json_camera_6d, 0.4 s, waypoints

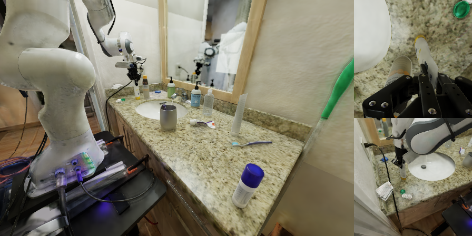R -334 -276 1005, 5 83 55, -89 -21 40, 11. Camera 327, 2 -90 -44
{"arm": {"position": [-0.334, -0.276, 1.005], "rotation": [-0.446, 0.514, -0.732, -0.894, -0.212, 0.396], "gripper": 0.011}}

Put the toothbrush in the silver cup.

{"arm": {"position": [-0.328, -0.337, 0.958], "rotation": [-0.529, 0.464, -0.710, -0.847, -0.242, 0.473], "gripper": 0.046}}
